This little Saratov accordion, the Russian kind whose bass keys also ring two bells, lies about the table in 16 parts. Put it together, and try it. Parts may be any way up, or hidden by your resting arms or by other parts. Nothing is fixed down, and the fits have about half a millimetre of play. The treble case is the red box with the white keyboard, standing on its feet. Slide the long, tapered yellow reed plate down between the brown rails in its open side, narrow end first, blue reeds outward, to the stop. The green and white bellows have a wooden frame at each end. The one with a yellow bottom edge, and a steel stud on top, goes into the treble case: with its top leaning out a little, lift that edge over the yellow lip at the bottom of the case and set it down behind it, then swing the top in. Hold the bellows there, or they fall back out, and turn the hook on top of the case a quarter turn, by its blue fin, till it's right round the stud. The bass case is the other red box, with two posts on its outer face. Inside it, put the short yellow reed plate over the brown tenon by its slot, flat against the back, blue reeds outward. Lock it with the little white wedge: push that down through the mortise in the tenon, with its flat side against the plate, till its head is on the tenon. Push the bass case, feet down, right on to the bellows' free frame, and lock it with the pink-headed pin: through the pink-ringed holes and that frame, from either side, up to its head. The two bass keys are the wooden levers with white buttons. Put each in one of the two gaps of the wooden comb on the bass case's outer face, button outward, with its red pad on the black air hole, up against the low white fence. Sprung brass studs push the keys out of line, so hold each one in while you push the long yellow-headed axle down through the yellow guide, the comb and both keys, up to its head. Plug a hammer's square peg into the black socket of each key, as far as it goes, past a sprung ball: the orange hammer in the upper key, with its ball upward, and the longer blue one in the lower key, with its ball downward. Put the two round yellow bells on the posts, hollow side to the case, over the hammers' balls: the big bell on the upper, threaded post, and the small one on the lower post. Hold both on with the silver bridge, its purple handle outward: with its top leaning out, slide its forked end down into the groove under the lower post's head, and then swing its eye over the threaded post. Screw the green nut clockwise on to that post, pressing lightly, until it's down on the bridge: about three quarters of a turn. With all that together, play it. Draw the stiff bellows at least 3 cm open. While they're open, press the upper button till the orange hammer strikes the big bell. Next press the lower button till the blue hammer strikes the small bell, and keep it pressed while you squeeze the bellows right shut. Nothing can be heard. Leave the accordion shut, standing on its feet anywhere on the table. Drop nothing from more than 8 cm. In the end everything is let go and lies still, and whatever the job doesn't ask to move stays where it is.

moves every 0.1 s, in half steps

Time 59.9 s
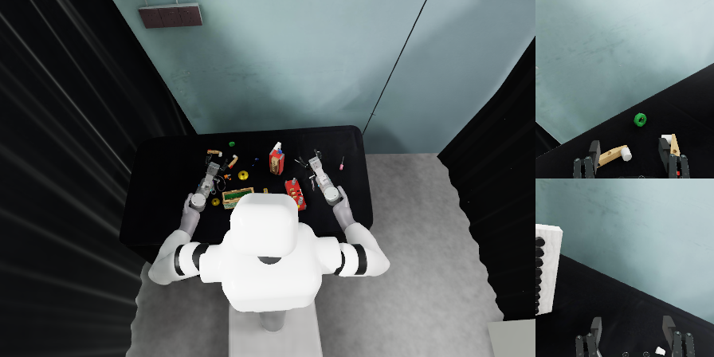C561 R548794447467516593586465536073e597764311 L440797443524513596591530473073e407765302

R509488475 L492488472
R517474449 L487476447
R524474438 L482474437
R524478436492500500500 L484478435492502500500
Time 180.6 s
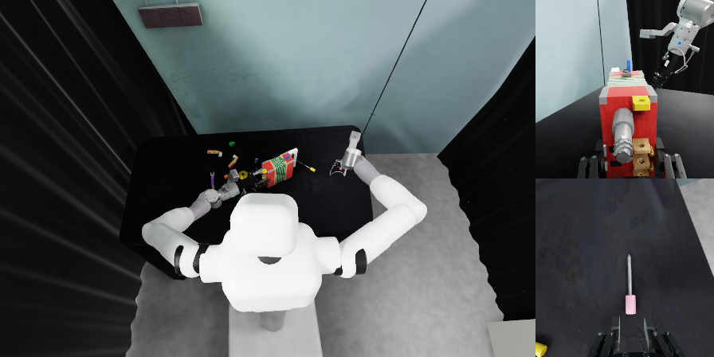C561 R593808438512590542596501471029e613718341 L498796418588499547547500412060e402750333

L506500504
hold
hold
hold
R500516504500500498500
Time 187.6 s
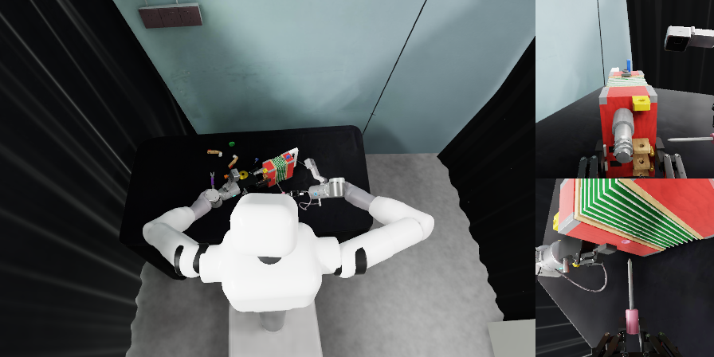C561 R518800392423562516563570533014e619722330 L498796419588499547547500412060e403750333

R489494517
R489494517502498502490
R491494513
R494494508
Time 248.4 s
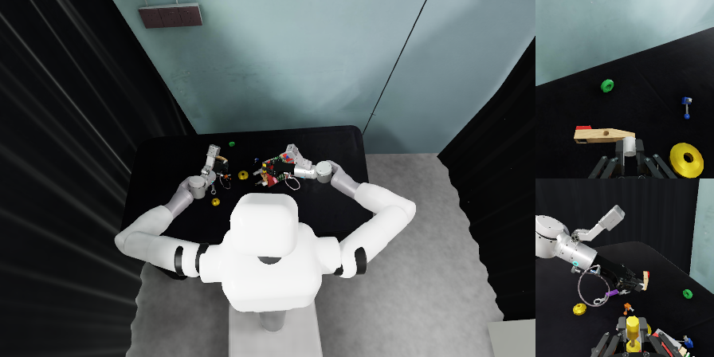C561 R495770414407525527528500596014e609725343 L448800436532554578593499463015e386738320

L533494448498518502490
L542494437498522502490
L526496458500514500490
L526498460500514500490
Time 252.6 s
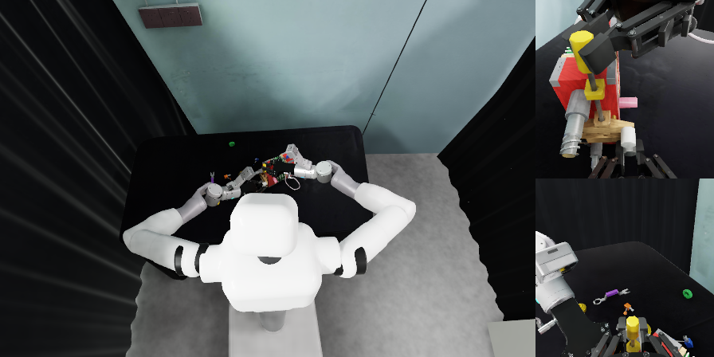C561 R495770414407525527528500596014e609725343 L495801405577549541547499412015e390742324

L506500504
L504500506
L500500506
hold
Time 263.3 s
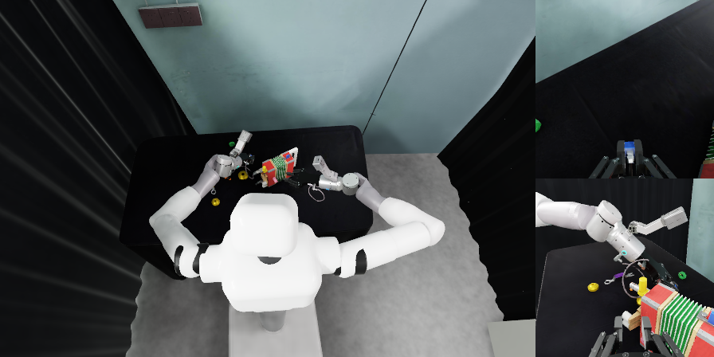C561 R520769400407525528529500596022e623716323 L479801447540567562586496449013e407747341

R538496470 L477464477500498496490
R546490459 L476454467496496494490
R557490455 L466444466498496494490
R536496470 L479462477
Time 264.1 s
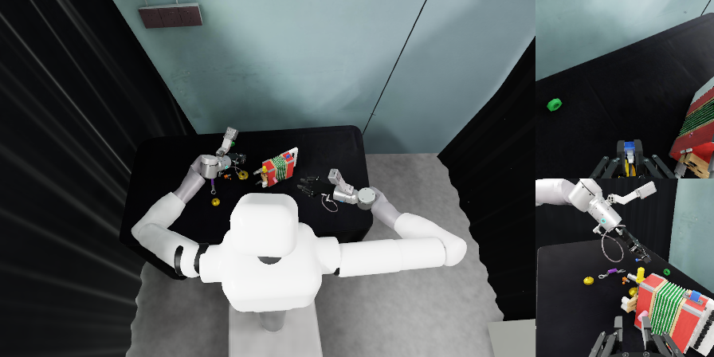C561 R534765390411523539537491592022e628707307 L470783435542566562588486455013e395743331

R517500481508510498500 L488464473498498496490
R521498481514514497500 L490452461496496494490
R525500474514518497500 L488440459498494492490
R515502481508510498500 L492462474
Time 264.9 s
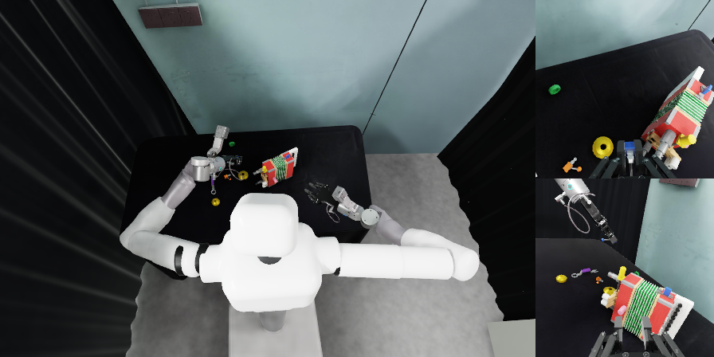C561 R541762385421517558553473580022e628700296 L469766422544566561589476462013e389740324

R511502483508512498500 L504464472500496494490
R515498485514516497500 L512456459496494492490
R517498477514516499500 L515444455496494492490
R511502483506510500500 L510462473500496494490
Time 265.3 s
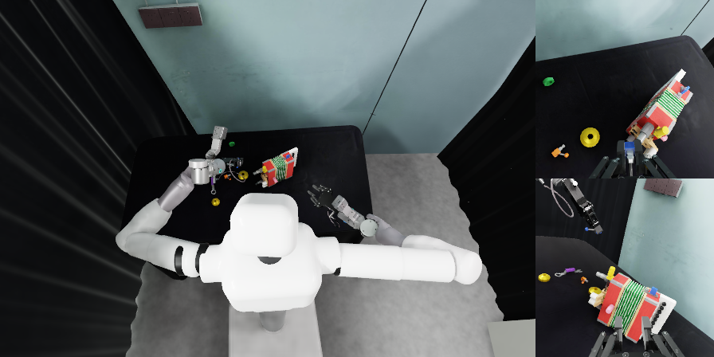C561 R544761382428512568561464571022e628698294 L471757414545566560589470466013e387738322

R509502485506510500500 L517464475500496494490
R511498485514514497500 L528462462496494492490
R513500481514516497500 L538450458497494490490
R507502486506510500500 L526466472500496492490
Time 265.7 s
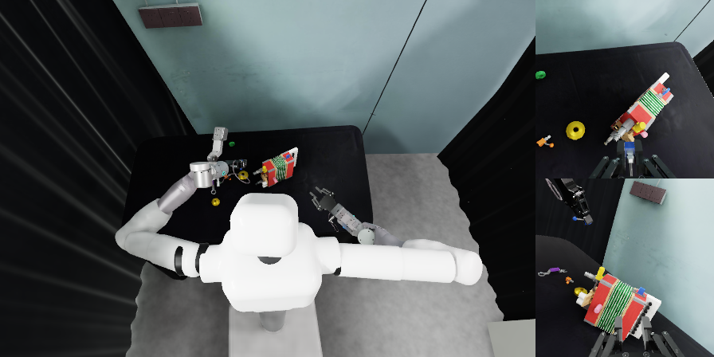C561 R546760380435506575566457561022e628697293 L476749407546565561589464471013e387737324

R505504488506510500500 L535474476498496492490
R509500487514516497500 L550474471493492490490
R505502484514516497500 L566468464495494486490
R499504488506510500500 L543478475498498492490e506484526
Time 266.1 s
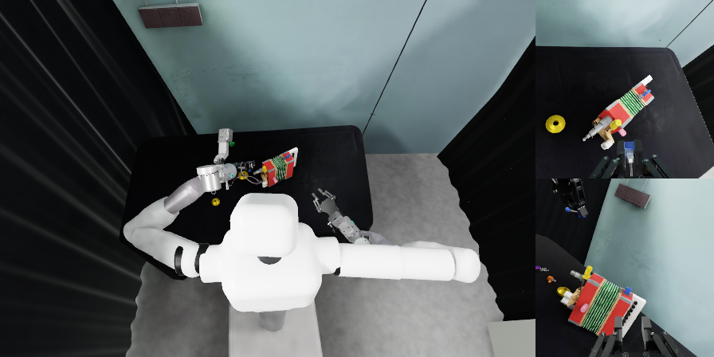C561 R549760378443500582571450549022e628699295 L485744401548564561587456478013e391739330

R499502490508510500500 L547492483498498492490e510482531
R501498488514514499500 L557496489495492490490
R501502486514514499500 L577498479493494488490
R497506488506508500500 L553496485498498492490
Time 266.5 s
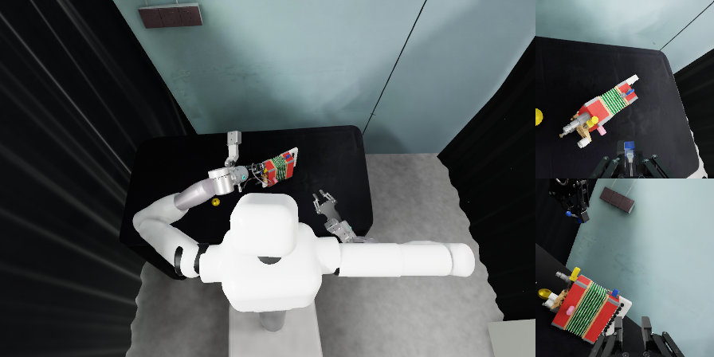C561 R550758377451492587575445538022e628702299 L494743399548563562585451484013e396739337

R498506492506510498500 L552508495498500492490e520486533
R500502492514514497500 L560518504495494490490e528486540
R495502488514514499500 L568522504494494492490
R495506490506508500500 L548516499496498496490
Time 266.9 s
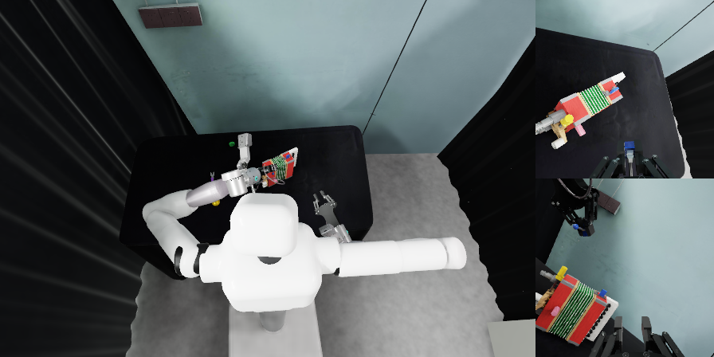C561 R550758376460485590577441524022e628709304 L507746399550561561582445488013e404739345

R494506492508508500500 L545522507496498494490
R496502494514514497500 L553530517496494492490e528492528
R490504493514516497500 L563540514494494492490e536490534
R496508494508510500500 L539524512
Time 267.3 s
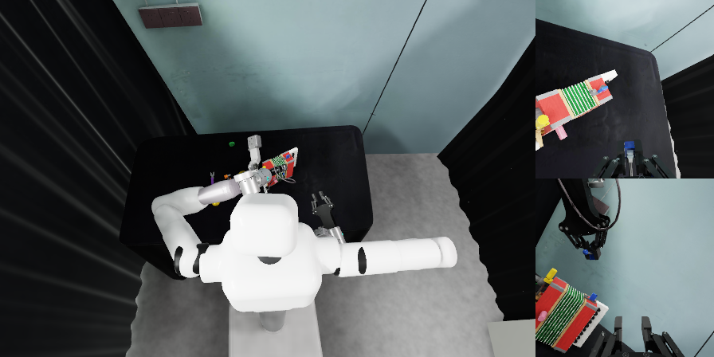C561 R549757376467476591577438512022e627717306 L517752402550560562580440493013e410739350

R500510494508514500500e492554462 L537528514496498496490
R496508494512516497500 L546534525496496492490
R494508494514518499500 L554548525496496492490e535504518
R498508496508512500500 L535534514e519492517
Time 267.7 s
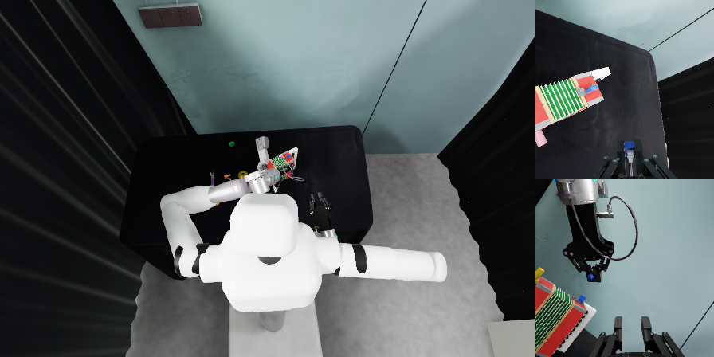C561 R548757375475468592577436498022e624729299 L526758407552559562577436496013e416740353

R475512512500506502500 L510512505
R447512525
R436508532e460580474
R438508534e454580471 Le496482508
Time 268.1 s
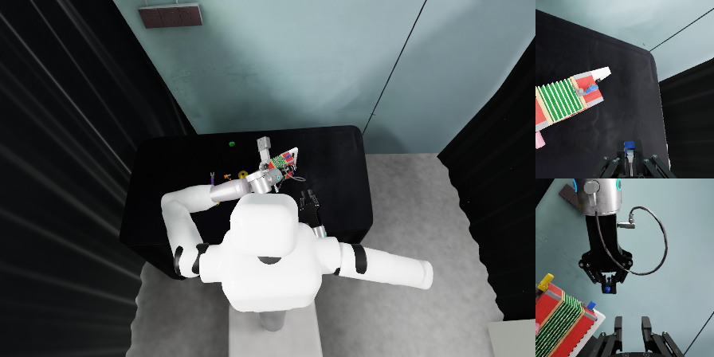C561 R538760381476468592576436498022e619741296 L526759407552559562577436496013e416739354

R448514533 Le495478510
R454512531
R461506526
R475498526e472534494
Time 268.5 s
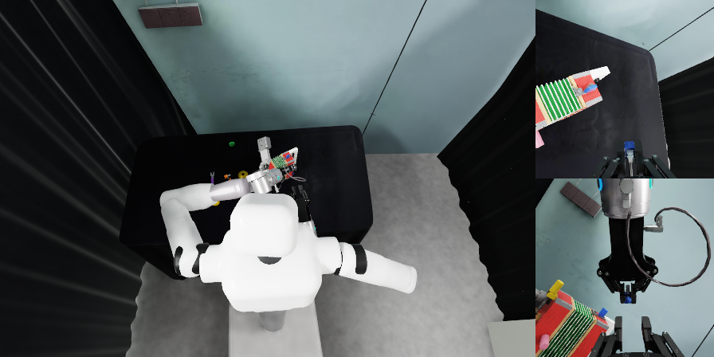C561 R530762386477468592577436497022e612751295 L527759407552559562577437496013e416737355

R485494525e479522491
R495494522 Le495476510
R495496518 Le493474510
R497494516
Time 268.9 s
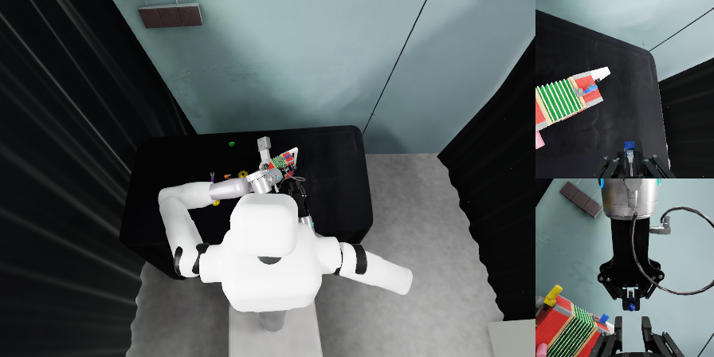C561 R528760391477468592577436497022e609754295 L526759407552559562577437496013e415735356

R497494514
R497496514
R497496514
R497496512e490510497 Le496482506
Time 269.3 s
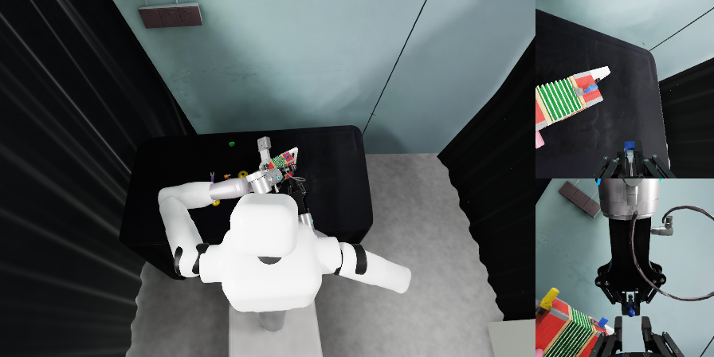C561 R527759394477468592577436497022e609755296 L526759407552559562577437496013e415734356

R496498506e492508492 Le496484506
hold
hold
hold
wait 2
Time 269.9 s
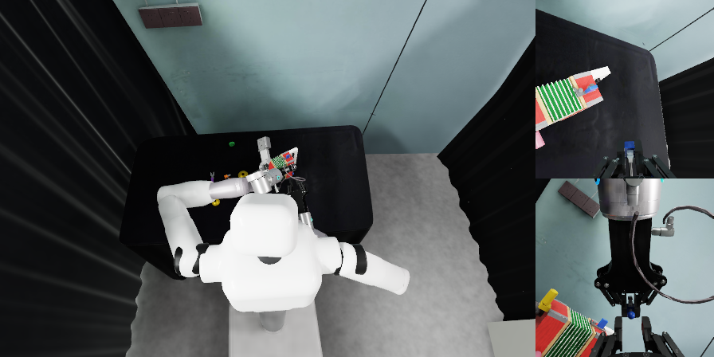C561 R527759394477468592577436497022e608756295 L526759407552559562577437496013e415733357

hold
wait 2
R499496510
R495492518
R495488520
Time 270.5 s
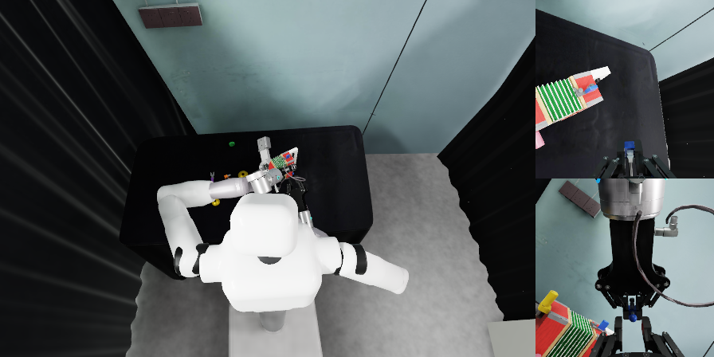C561 R526759396477469592577436497022e607756296 L526759407552559562577437496013e414732357

R497490516
R499492514
R499494516
R499492516
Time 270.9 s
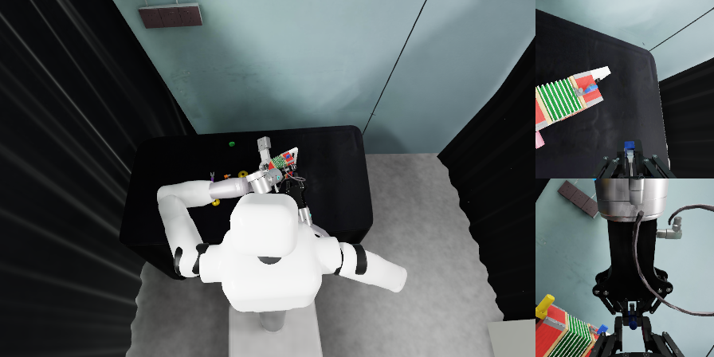C561 R525758399477468592577436497022e606757297 L526759407552559562577437496013e414732357

R499492516
R499494510502502500478
R500498504502502500478
R500498502502500500489
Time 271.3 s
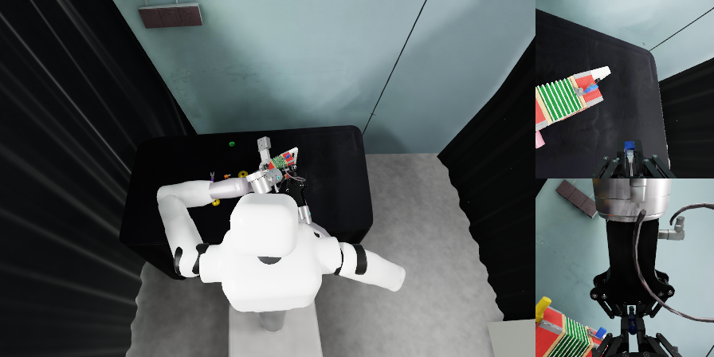C561 R525757400477468592577436496009e606758298 L526759407552559562577437496013e414732357

R500498500500500500492
R500498500500500500492
R500498500500500500492
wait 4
L500500500498500500514
L500500500498500500508
L500500500500500500506
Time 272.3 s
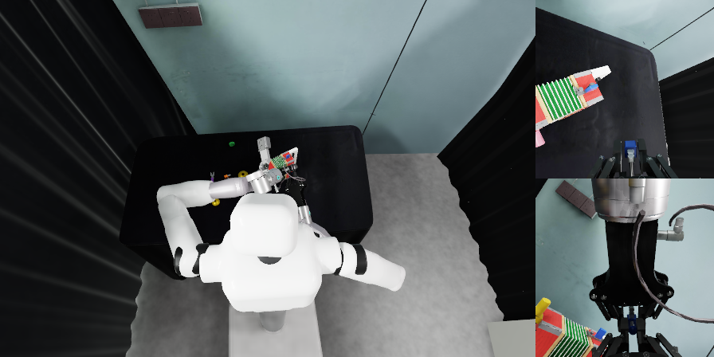C561 R525757400477468592577436496009e606758298 L526759407552560561577437497021e414732357

hold
hold
hold
L491490487
L480478475
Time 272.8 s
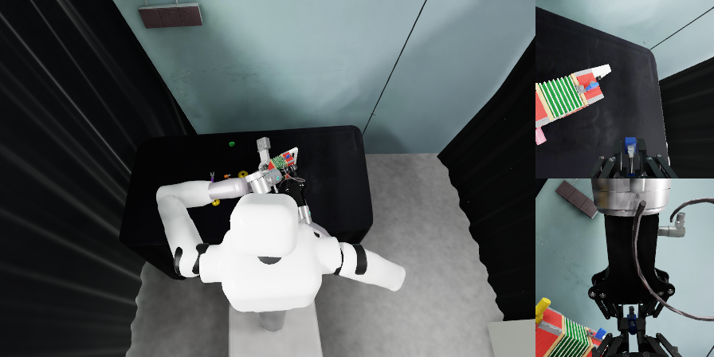C561 R525757400477468592577436496009e606758298 L526759406552560561577437497021e414732357

L474468471
L472466472
L483480483503504484506
L492494496506508470506
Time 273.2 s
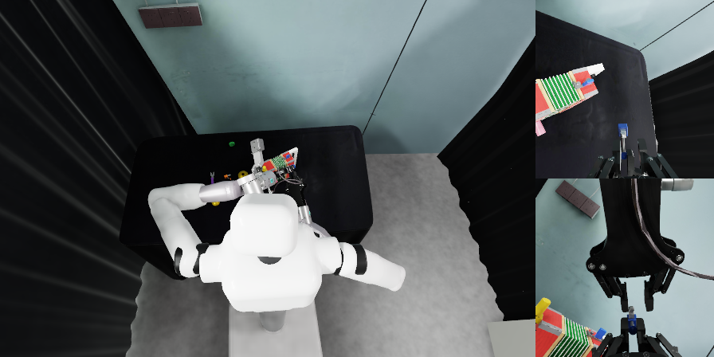C561 R525757400477468592577436496009e606758298 L522752401558554561571430493024e406732351

L482514497502510468505
L476518493502510468500
R502502500493494512492 L470522496502508468500
R502502500485488525492 L470526494502508468500
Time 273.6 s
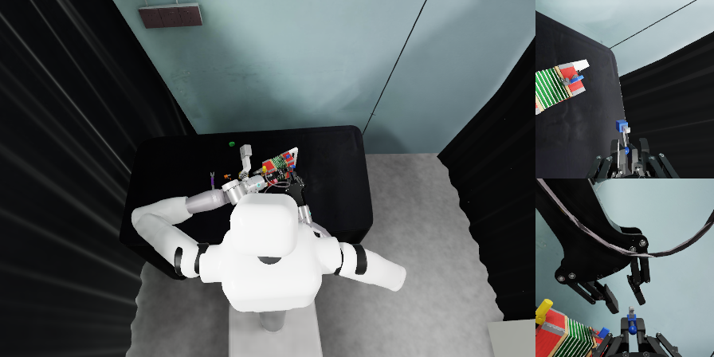C561 R525757400477470592581441501009e606757298 L519753400575534557550415485027e394736337

R504498498482486529492 L468526496502508468500
R504498496482486531492 L466528494502508468500
R506500496482488531492 L466528496502508470500
R508502496482488529492 L468530496502508470500
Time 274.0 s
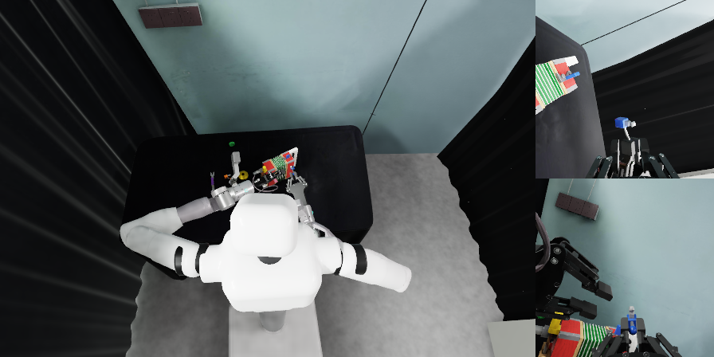C561 R526758400474477594591462516009e610754296 L514756398585512551526406478027e388738325

R508500494484486529492 L472526496502510468500e496522464
R510500493484486529492 L476526495502510468500e504528474
R510500493482486529492 L482520501502508468500
R510500493482486529492 L490514499502510468500
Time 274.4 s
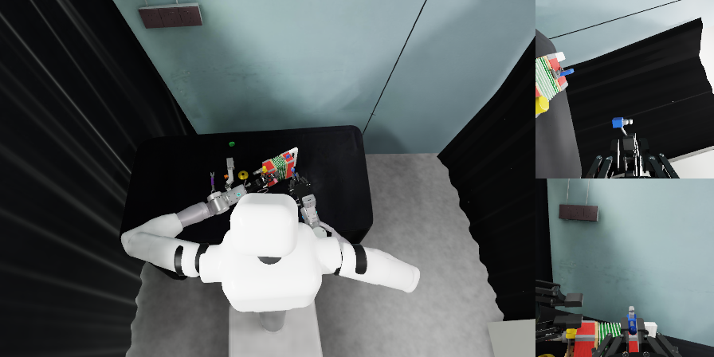C561 R528758399468483593595486530009e614748296 L510758397589488544500403474027e389742321

R510500493484486529492 L496512498501506482500
R512500493484486529492 L498512500
R512500493482486529492
R512500493482486529492
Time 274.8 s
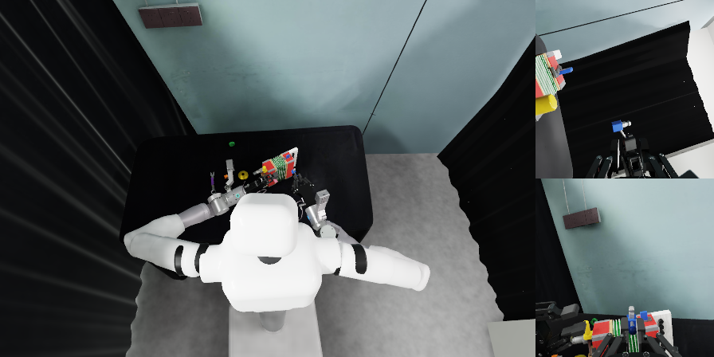C561 R530759398462488592591512539009e619741296 L509759397589484543495403474027e390744321

R510500493484486529492
R510500495484486529492
R510500495482486529492
R510498495482486529492
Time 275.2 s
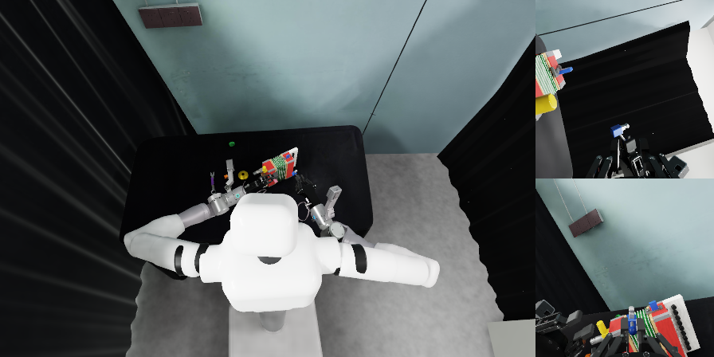C561 R532759397455491589581538545009e622734297 L509759397589484543495403474027e390744321

R508496498484486529492
R506496500484486527492
R506496502484488527492
R506496504484488529492
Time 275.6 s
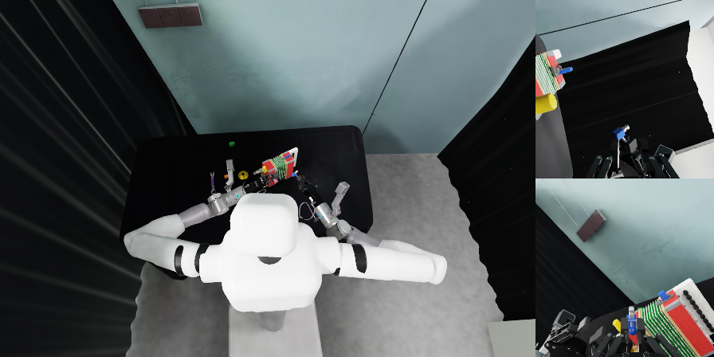C561 R533759396448492585565560546009e625728299 L509759397589484543495403474027e390744321

R504498506484486529492
R502500506484486529492
R500496508484488529492
R500498508484488529492
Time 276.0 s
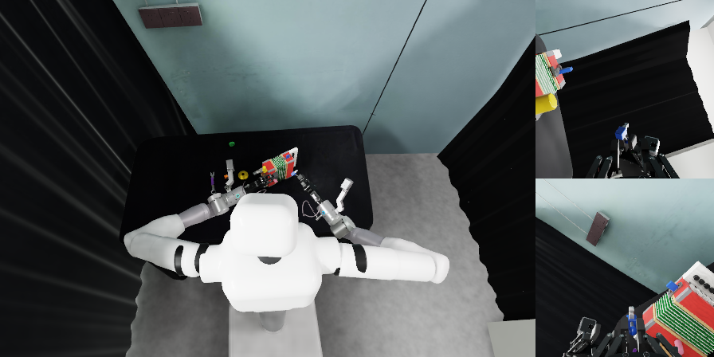C561 R533759397441491580545579542009e625727299 L509760397589484543495403474027e390744321

R497496510484486529492
R495496512482488529492
R491492517484488529492
R489492517484486531492
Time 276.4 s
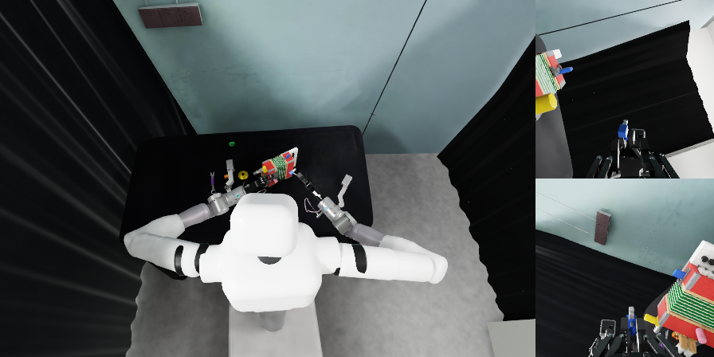C561 R531759399435489575523591534009e624729299 L509760397589484543495403474027e391744321

R491492517489492523492 L512498507
R495494512495496514492 L523496511
R494494508495496510492 L525494513
R496496508494498508492 L519494513
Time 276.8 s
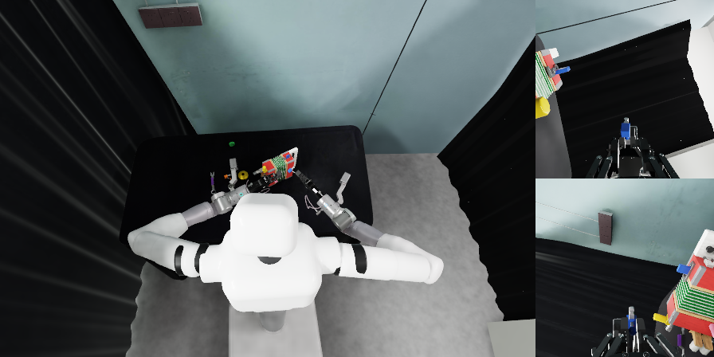C561 R530758401434486573512595529009e623732300 L513759399589484543495403475027e393746323

R496494508496498508492 L515496511
R496496506498498506492 L513496509
R496496506498498506492 L513496509
R496496504496498508492 L513496509
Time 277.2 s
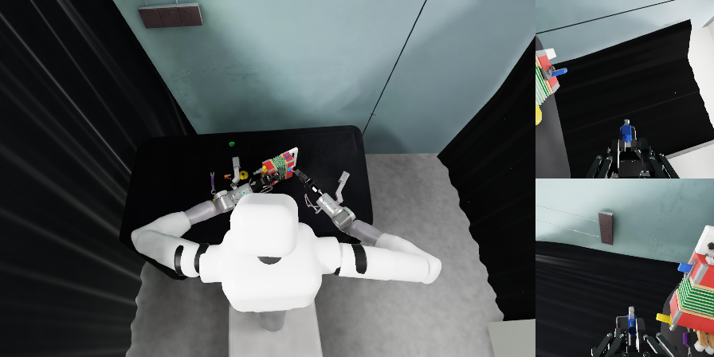C561 R529758402433485573508596527009e622733300 L516759400589484543495403475027e394747325

R496496504498498506492 L511496509
R498496504 L506498508
R500496502 L502498504
R498496502
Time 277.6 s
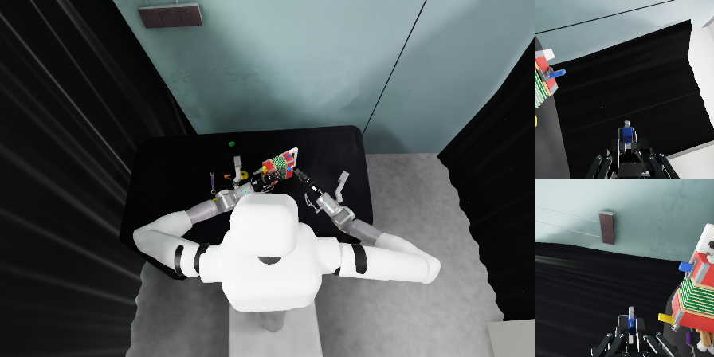C561 R529758402433485572506596526009e622734300 L517759401589484543495403475027e395748326

hold
hold
hold
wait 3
L508498506502500500500
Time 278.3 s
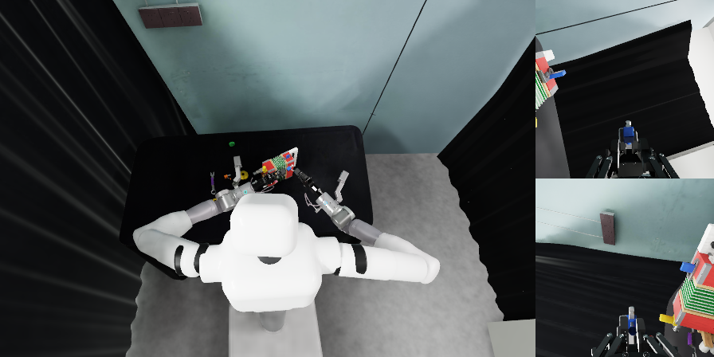C561 R529757403433484572506596527009e622735300 L517758401589484543495403475027e395748326

L517498509
L517498509504498500500
L512500507
L512500505
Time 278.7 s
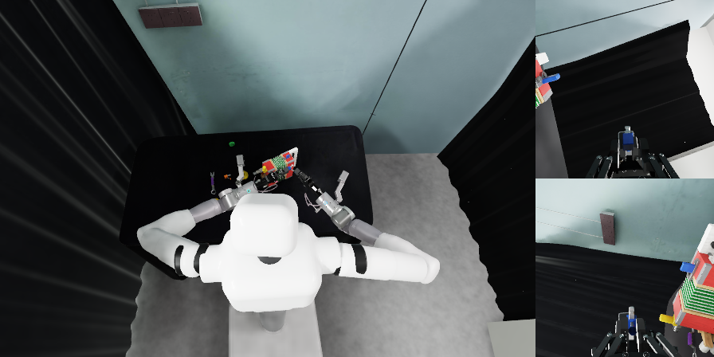C561 R529757403433484572506596527009e622735300 L520758402589483543495404473027e398749328

L512500507
L512498507
L510500505
L504500504500500500473
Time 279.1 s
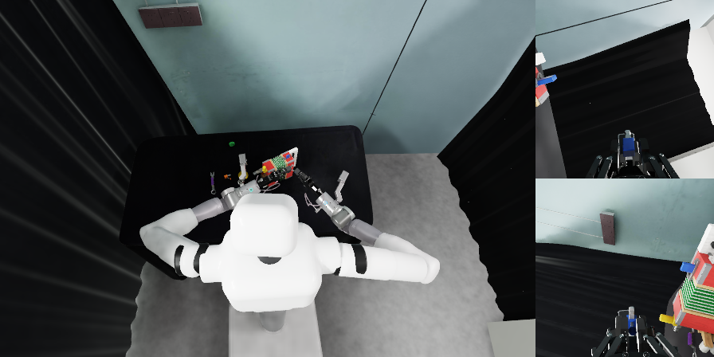C561 R529757403433484572506596527009e622735300 L523757403589483543495404472021e400750329

L500502502500500500473
L500502502500500500485
L500500502500500500489
L500500500500500500489
L500500500500500500489
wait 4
R500500498500500500514
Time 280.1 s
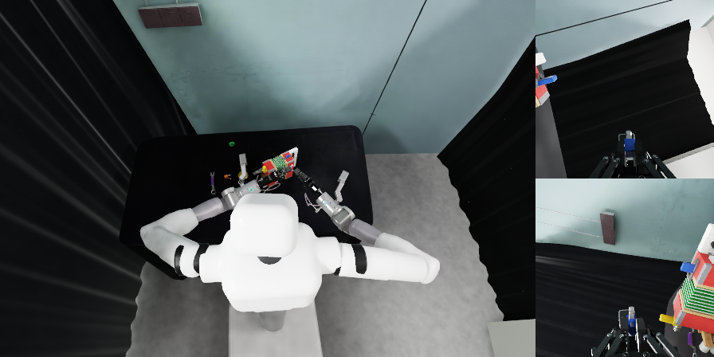C561 R529757403433484572506596527009e622735300 L523757403589483543495404473012e400750329

R500500498500500500509
R500500500498500500506
hold
hold
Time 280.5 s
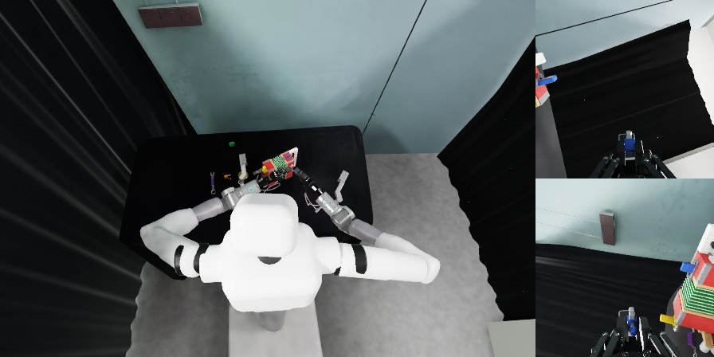C561 R529757403433484572506596526017e622734300 L523757403589483543495404473012e400750329

hold
R515504485
R528508470
R534512464
R532512464
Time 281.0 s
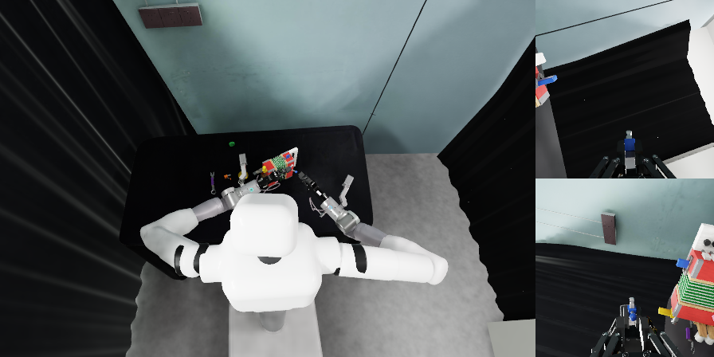C561 R534758397433484572505596526017e624728299 L523757403589483543495404473012e399750329

R508496504502496494540 L478508493511500509490
R487482545503492490540 L457514487523500521490
R489474543506496496540 L465512492517500515490
R496480526511490489523 L459516492515500515490
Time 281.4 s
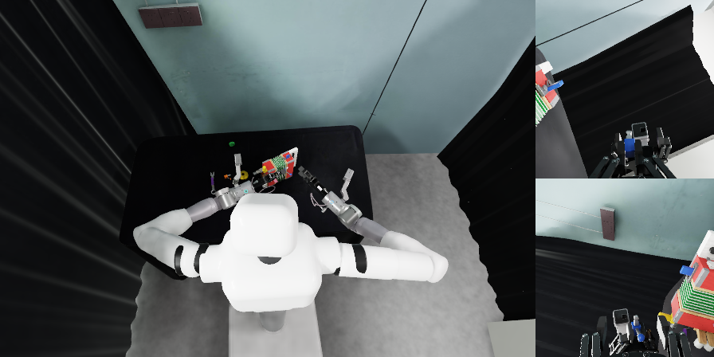C561 R533756402428486568509595529064e624728300 L517760401590487541504408461012e395746327

R493494516513480479512 L445526489521500521490
R501494516509488485500 L456520495515500515490
R501490516509488487500 L458522497515500513490
R495494514511482481500 L446530495521500517490
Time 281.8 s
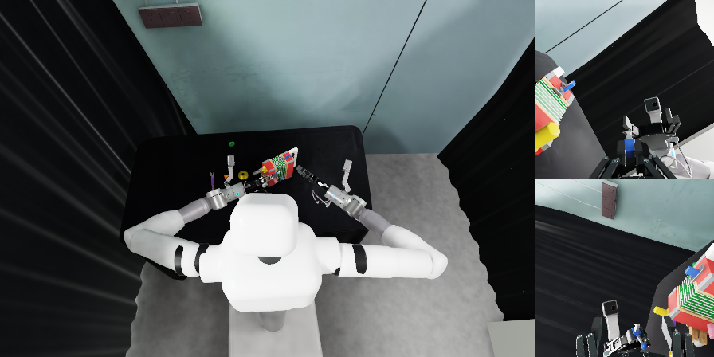C561 R532756403419491558517591537071e624728303 L507764400592492539514415449012e390742324

R499492518511486483500 L446532501515498517490
R497490518511486485500 L448532501515500517490
R495492518511484483500 L442536499521500519490
R497490518511486485500 L444536503517498515490
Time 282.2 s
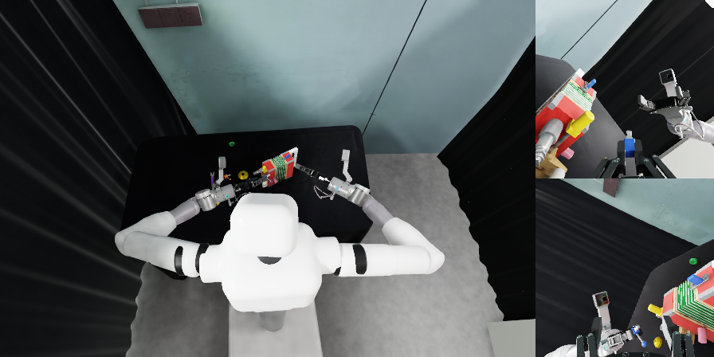C561 R531755406412498548523586546071e623730307 L497771400592498538524425438012e386738320

R495490516511486485500 L448538505515500515490
R493492516511482481500 L444544505519500519490
R495490516511486485500 L448538507517498517490
R495488520511486485500 L448538507517498517490
